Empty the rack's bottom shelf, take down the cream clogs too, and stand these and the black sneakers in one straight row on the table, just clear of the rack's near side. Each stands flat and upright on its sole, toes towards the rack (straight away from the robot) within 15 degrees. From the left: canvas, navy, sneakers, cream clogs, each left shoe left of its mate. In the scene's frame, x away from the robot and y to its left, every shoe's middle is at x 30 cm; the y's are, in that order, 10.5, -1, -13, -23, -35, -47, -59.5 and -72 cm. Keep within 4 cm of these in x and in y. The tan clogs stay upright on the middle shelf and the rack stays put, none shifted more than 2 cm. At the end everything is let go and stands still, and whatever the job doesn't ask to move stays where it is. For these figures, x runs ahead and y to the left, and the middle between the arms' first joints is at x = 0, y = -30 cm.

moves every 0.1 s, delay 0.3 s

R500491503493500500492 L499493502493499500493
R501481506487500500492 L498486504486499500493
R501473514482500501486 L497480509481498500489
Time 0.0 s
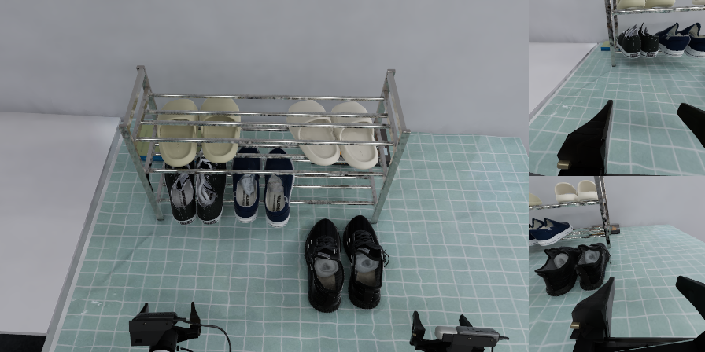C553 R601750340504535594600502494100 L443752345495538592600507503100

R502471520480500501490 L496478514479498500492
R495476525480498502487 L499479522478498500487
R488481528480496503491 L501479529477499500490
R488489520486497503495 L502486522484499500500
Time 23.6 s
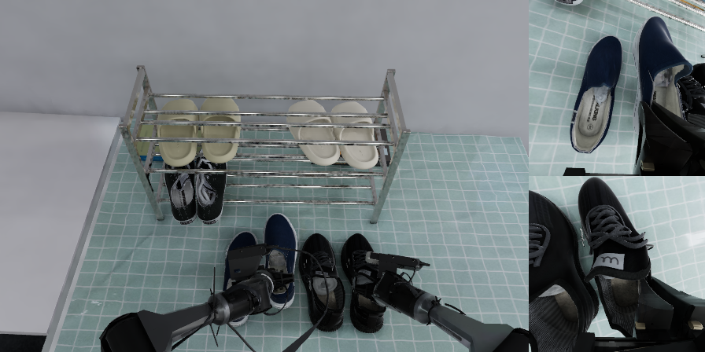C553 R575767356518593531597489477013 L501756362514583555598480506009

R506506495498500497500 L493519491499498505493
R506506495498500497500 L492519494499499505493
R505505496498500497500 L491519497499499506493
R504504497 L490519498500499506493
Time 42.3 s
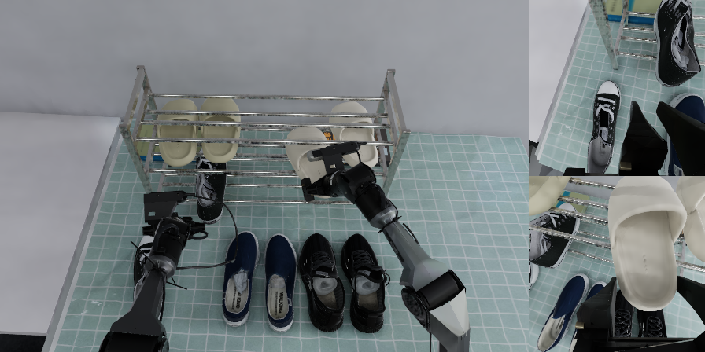C553 R537726414484582555596500527093 L444740392485582555599509513033

R500504503 L510488519503498498500
R500503502 L508489516502498498500
R501503501 L507489515502498499500
R501503500 L506490512
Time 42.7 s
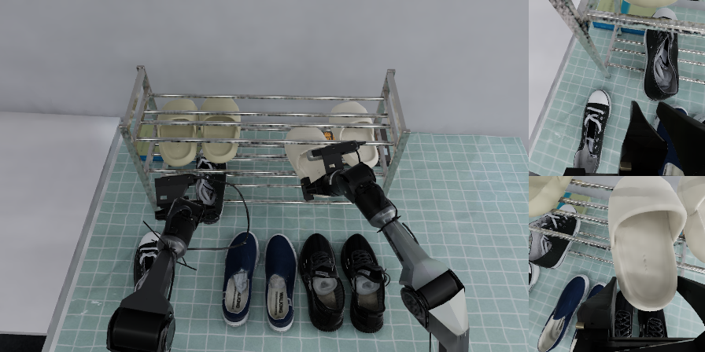C553 R537726415484582556596500528093 L450737401486582555599506516033

R501500499 L505491510502499499500
R501497498 L504491510503499499500
R501494497 L504491510503499499500
R501491496 L504491510503499499500
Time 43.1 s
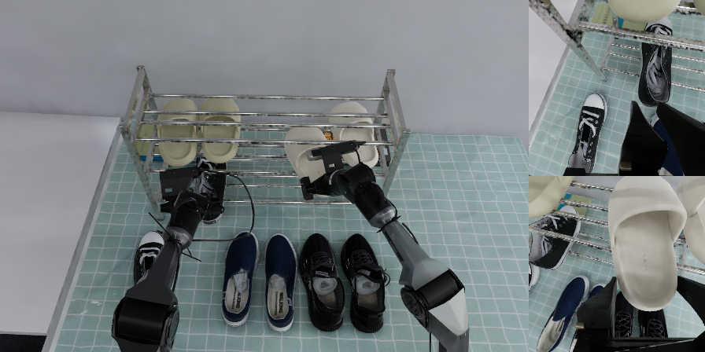C553 R537726415484581556596500528093 L452736405486583555598505517033

R501491495 L503491509
R501491495 L502492506
R501491496 L501493504
R501491496 L500493503
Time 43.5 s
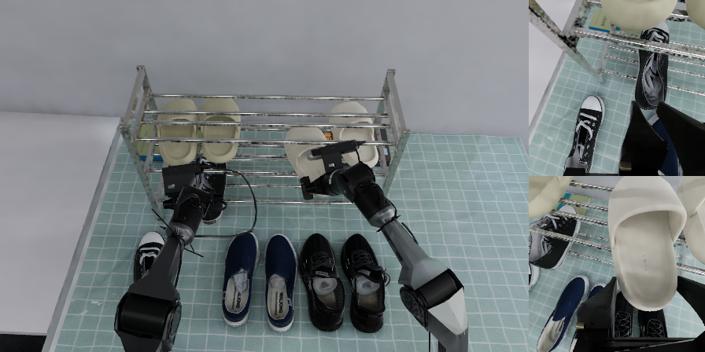C553 R537726415484581556596500527093 L454736407486582555598504518033

R501491496 L499493503
R500491496 L499493503
R500492496 L499494503
R499493498 L499495502
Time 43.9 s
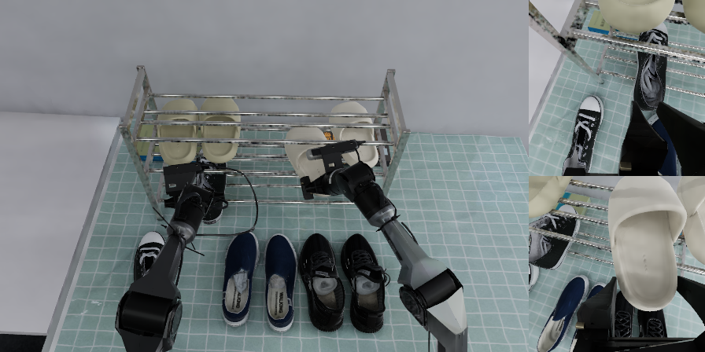C553 R537726415484582555596500527093 L454735408486582555598504518033

R499494499 L499497501
R500494499
R500494500
R500495500
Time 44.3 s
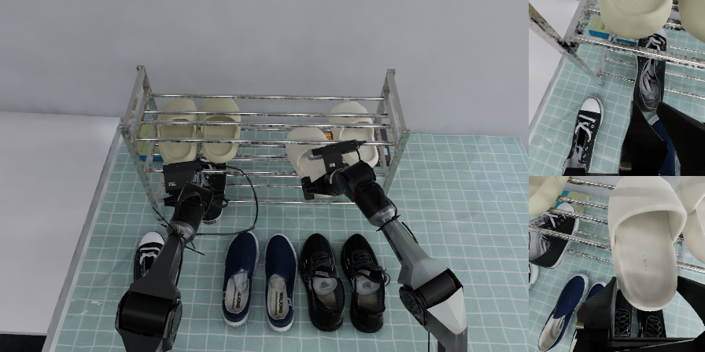C553 R537725414485583554596500527093 L454734409486582556598504518033

R500495500
R500496500
R499498501
hold
hold
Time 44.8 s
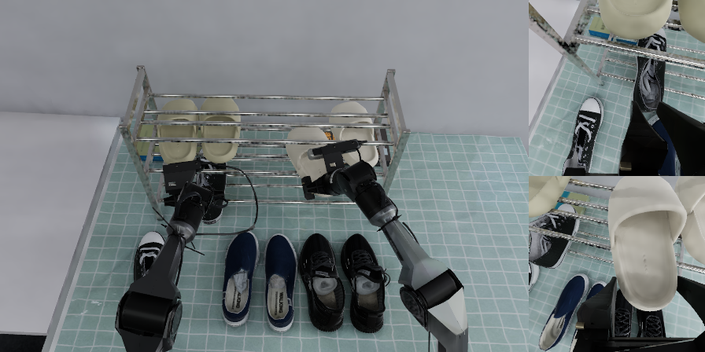C553 R538725414485582555596500527093 L454734409486581556598504518033

hold
R501500489 L500507509498500499500
R502500477501502501490 L499514518497500499500
R503500465501503501490 L499520522496500499500
R503499460501504502490 L499524520495500500500
R504500460501504502490 L499522518496501500500
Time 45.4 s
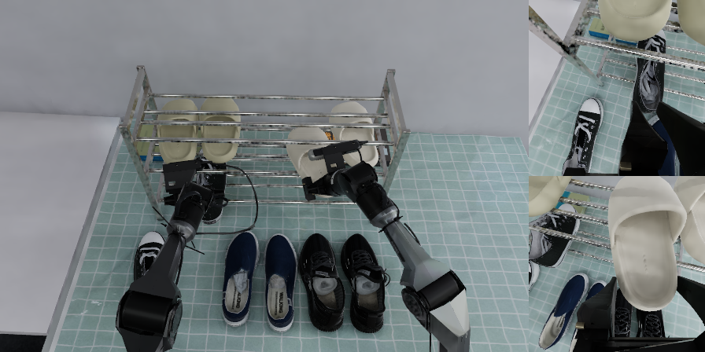C553 R538724412485582555596499527093 L454734410486581556598504519033

R504500460501504501490 L500519514
R504501459502504501490 L500517512
R505502458501504501490 L500516511
R503502472501503501490 L500512508
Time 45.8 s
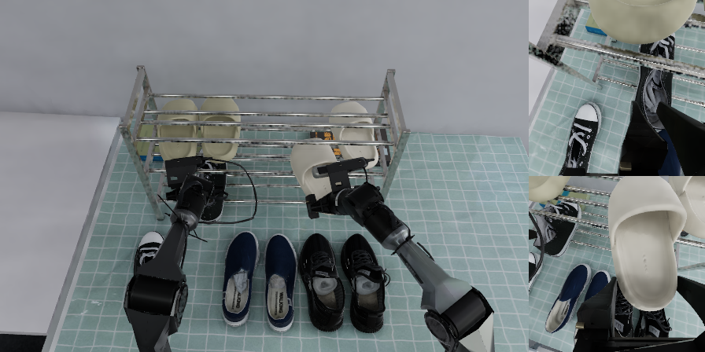C553 R540723399486582556597500524093 L453741416486584553598505519033

R504502472501504501490 L500511508
R505503467501504501490 L500512508
R508504460500505501490 L499515508
R505503472500503501490 L500512506
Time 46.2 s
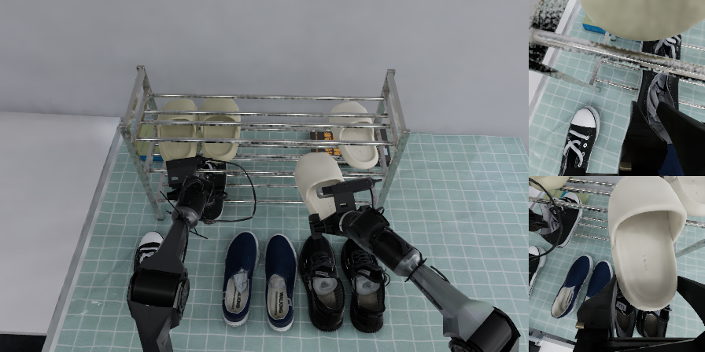C553 R541723386488580558598500522093 L453745419486584552598504519033

R515507476499504500490 L500508504499500499467
R525511476498505499490 L501506502499500500467
R531514473498506498490 L500506501499500500482
R536515478498506498490 L501505501
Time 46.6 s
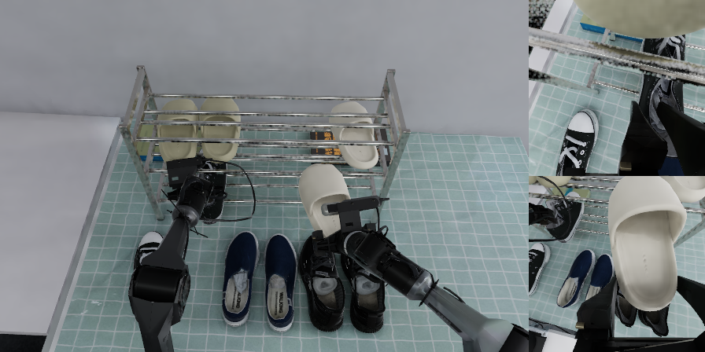C553 R542722375487579560598501519093 L452747421486584553598504519026

R540517484497505498490 L501505501
R542518488497505499490 L501505501
R529514494497504499490 L501504501
R527514493497503500490 L501504501
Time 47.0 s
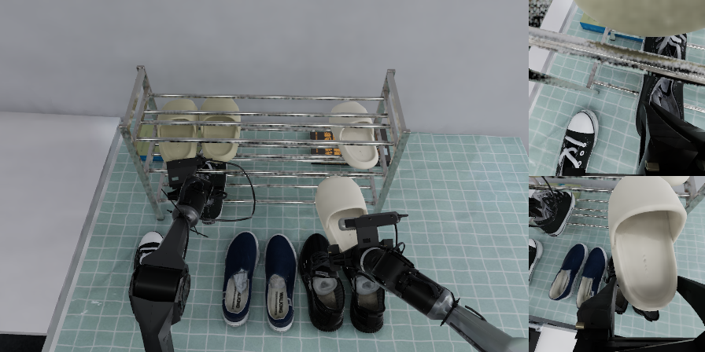C553 R552725367491580560599501514093 L452748421486584553598504519003

R531516492497503500490 L500504500
R539519491496504500490 L500504500
R527515493496503499490 L500503500
R527514493496502500490 L501503499
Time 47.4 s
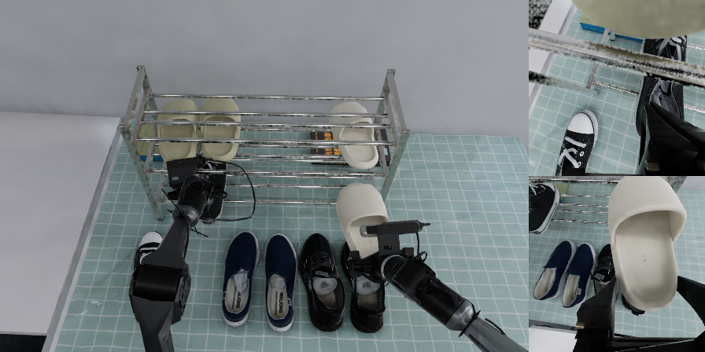C553 R564728365494580559600500510093 L452748421486584553598504519003

R531515492497502500490 L500503499
R538518490496503500490 L500503499
R525515492497502500490 L500503499
R525515492497502500490 L500500498
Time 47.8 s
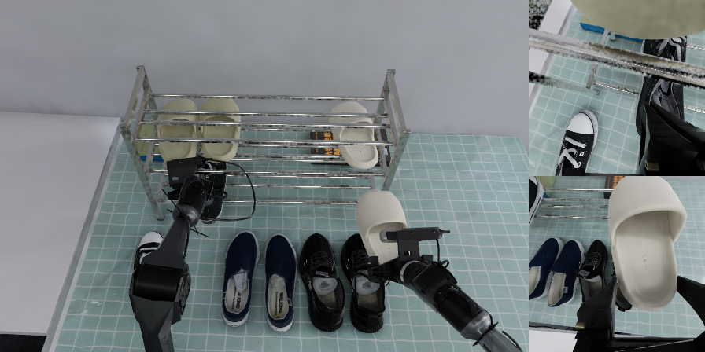C553 R575731362496582557600500506093 L452748421486584553598504519003

R529516492497503501490 L500497497
R536519491496503501490 L500494497
R524515493497502501490 L500495497
R520520493497501501490 L500492496
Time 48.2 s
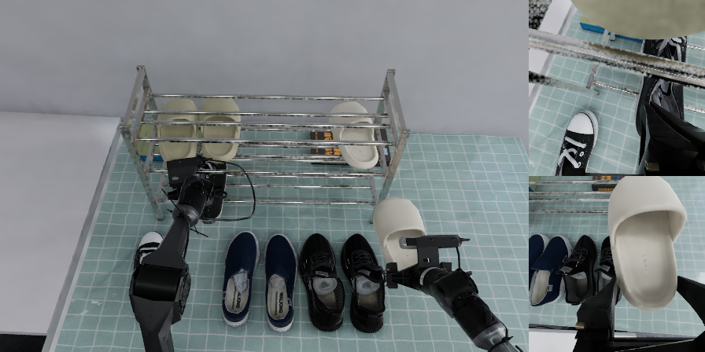C553 R586735360499583556600500503093 L452748421486584553598504519003

R521526492497502502490 L499489495
R526532490497502502490 L499487494
R516538491497501502490 L499488494
R506542493 L499488494
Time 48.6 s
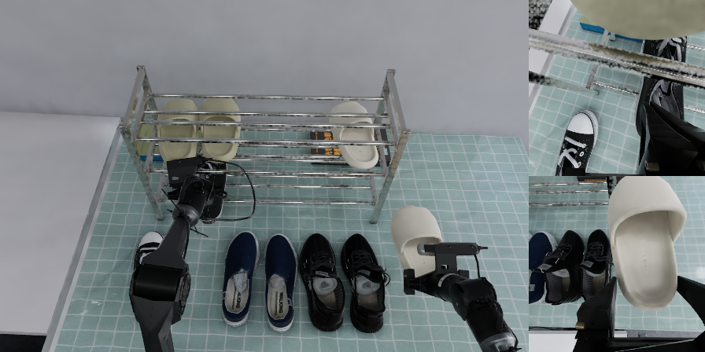C553 R596740357501584554600499500093 L452748421486584553598504519003

R500541496 L499488494
R499543498 L499488494
R499544499 L498489495
R499537499498502502490 L498489494
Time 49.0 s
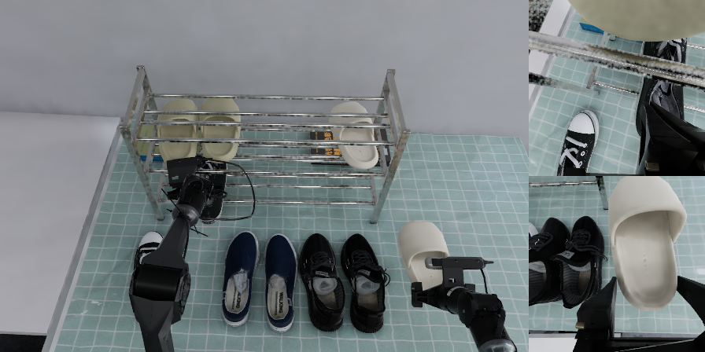C553 R601752354501586552600500499093 L452748421486584552598505518003

R500533499498502502490 L499489495
R500531500498502502490 L499490497
R500528500 L499492499
R500525499 L500493502
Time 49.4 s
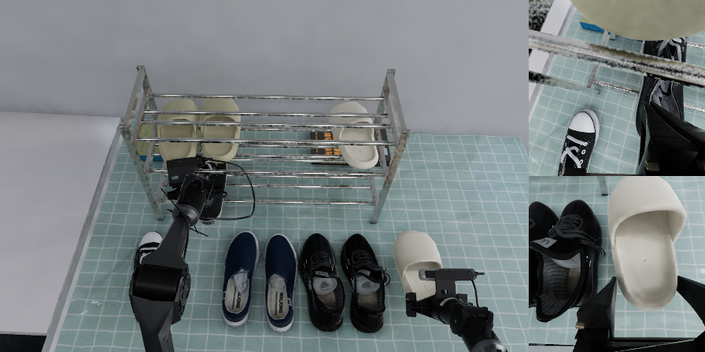C553 R601764353500585552600500500093 L452747420486585551598505518003

R500517498498502501490 L501493503
R500516498498502501490 L501494504
R500515497498502502490 L501494504
R500516496498502502490 L501495504
